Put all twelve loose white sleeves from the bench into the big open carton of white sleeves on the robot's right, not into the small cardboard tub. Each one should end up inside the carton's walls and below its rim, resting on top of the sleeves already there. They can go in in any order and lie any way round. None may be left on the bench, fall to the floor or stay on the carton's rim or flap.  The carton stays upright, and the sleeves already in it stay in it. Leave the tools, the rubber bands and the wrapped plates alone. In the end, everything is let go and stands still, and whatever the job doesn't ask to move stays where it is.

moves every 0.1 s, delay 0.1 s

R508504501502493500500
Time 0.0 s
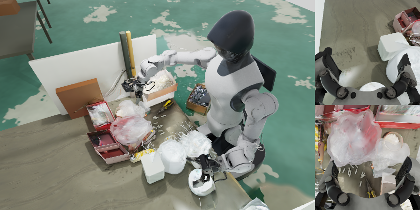C548 R450724469449581471449499586121e519698551 L530722342404527489488498599121e633747397

R517508501504486499500
R525512503506480499500
R529514504507475500500e510490522
R532517505507471500500e511488524
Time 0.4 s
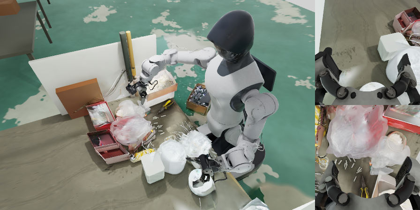C548 R460728468460584463426494567121e522698555 L530722342404527489488498599121e633747397

R532517508508469501500
R532517507508467502500
R533518505507466502500
R531518504507466502500
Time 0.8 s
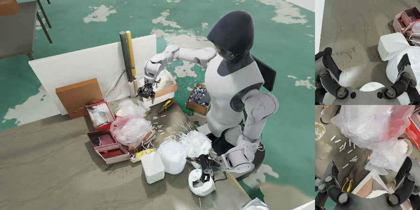C548 R474735470477588457404486523121e525695562 L530722342404527489488498599121e633747397

R530518503506466501500
R528517501506465501500e501493503
R527517502506464501500e498493500
R524515502505464502500
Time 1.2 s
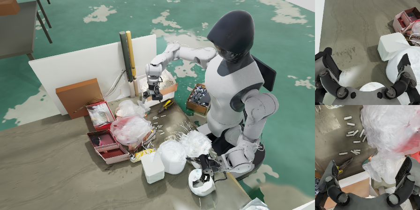C548 R485741471495591458404484476121e526693564 L530722342404527489488498599121e633747397

R522515501505464502500
R521515499506463502500
R520515506508458503500e486376461
R520516516512450504500e489381447
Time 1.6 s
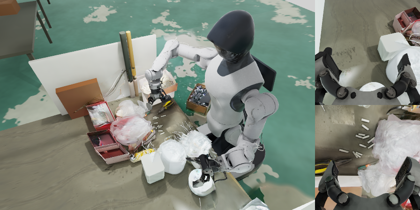C548 R495747464511591460425482437121e522681559 L530722342404527489488498599121e633747397

R519518528516444505500e491401443
R518519536519440506500e494420440
R518519538521437506500e496433435
R517518535521441506500e498443434
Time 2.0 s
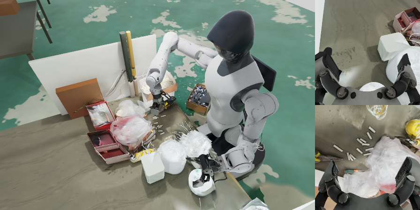C548 R501752463520594473464481409121e518661544 L530722342404527489488498599121e633747397

R515516530521446506500e501452434
R509511522517460505500e504465445
R503505508509478504500
R500502501503491502500
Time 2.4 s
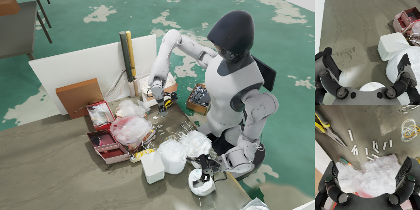C548 R505757470520598503518499402121e519648528 L530722342404527489488498599121e633747397

hold
hold
hold
hold
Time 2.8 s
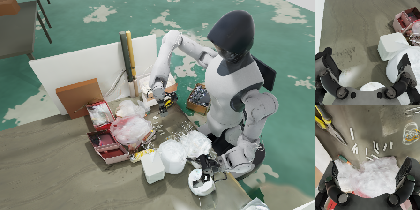C548 R505757470520598505521501402121e519648526 L530722342404527489488498599121e633747397

R500505505499500501460
R500511511499500502460
R503523519499499504460
R504532522499497507460e499505509
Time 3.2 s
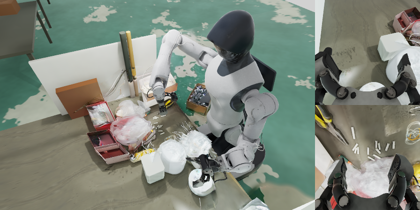C548 R505760472516599504521500402084e518649528 L530722342404527489488498599121e633747397

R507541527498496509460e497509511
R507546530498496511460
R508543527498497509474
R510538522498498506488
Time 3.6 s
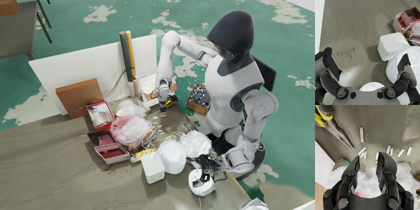C548 R505778483499600500527500404025e517654533 L530722342404527489488498599121e633747397

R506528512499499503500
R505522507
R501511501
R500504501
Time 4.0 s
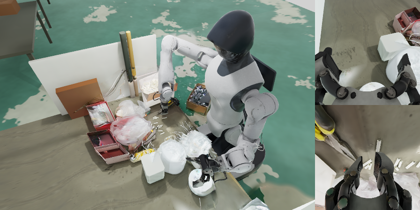C548 R506786487496600499528500404023e515660534 L530722342404527489488498599121e633747397

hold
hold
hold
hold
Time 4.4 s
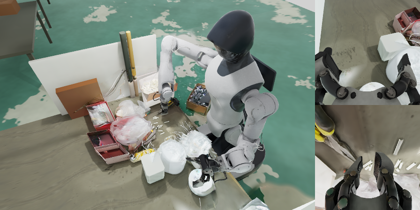C548 R506786487496600499528500404023e515660534 L530722342404527489488498599121e633747397

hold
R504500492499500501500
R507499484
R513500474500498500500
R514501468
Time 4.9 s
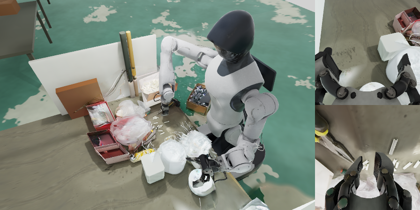C548 R508786482495600499528500404023e514661531 L530722342404527489488498599121e633747397

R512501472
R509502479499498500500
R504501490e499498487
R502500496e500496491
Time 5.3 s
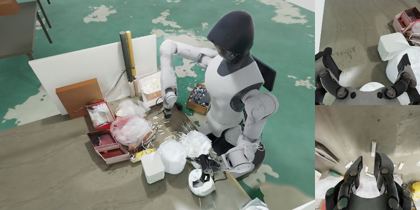C548 R512787473496600498530499405023e513663525 L530722342404527489488498599121e633747397

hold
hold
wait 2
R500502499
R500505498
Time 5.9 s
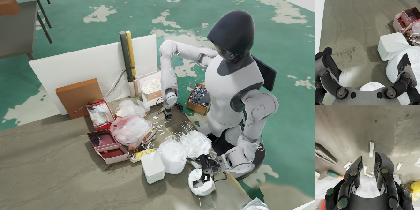C548 R512787473495600498530500405023e513663523 L530722342404527489488498599121e633747397

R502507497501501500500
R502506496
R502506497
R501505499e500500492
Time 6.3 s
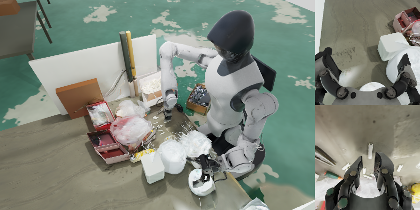C548 R512789472494600499529501404023e512664521 L530722342404527489488498599121e633747397

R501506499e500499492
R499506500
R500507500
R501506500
